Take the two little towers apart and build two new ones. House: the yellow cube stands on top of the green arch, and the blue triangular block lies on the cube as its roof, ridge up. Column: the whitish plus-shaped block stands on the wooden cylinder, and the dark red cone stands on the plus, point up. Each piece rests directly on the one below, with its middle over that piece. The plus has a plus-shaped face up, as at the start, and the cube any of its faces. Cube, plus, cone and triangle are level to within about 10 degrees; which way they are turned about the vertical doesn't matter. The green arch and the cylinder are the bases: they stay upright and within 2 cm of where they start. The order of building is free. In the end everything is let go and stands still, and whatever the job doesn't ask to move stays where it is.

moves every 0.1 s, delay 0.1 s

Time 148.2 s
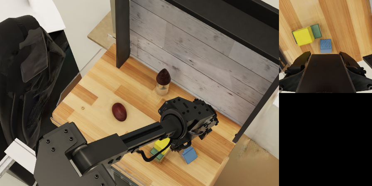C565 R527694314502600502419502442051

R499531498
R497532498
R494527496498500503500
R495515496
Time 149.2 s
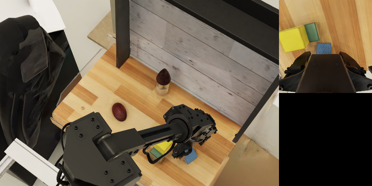C565 R528706315502600501421502439051

hold
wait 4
R500505500
R499509500
R499508499
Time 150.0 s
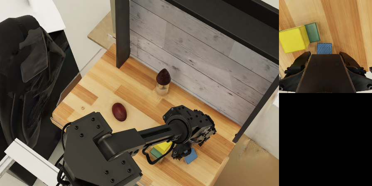C565 R528707314502600501421502439051

R498507499
R500507500
R499508501
R498509500
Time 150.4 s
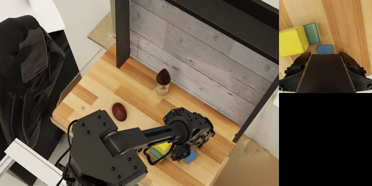C565 R528710314502600501421502439051

R499508500
R499504501
R499502501500499501462
R499500501501499501462
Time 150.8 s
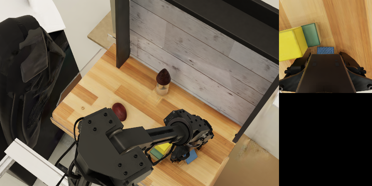C565 R528712314502600501421502439045

R499500500500500500476
R500500500500501500485
R500500501500501500485
R500500500500500500485
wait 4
R500492500
R500484500
R500466500
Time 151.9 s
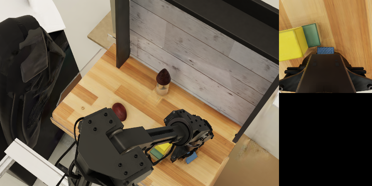C565 R528712314501600501422501438029

R501450502
R502451503501501498490
R504456504502503496490
R495473504501512497490
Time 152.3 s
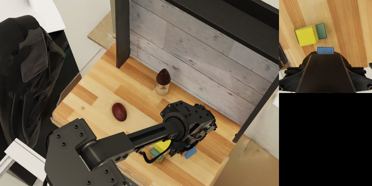C565 R526697313498600499421498439029

R488486505500521498490
R478494505500529499490
R470497506500535499490
R472499507500528499490
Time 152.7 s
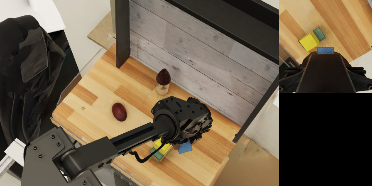C565 R521692313500600500403500477029

R478500508500521498490
R487506505500512499490
R493512503500502499490
R496510502
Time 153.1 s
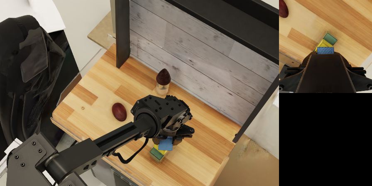C565 R514693315501600500400501505029

R497506502
R498503502
R498501502
R498500501
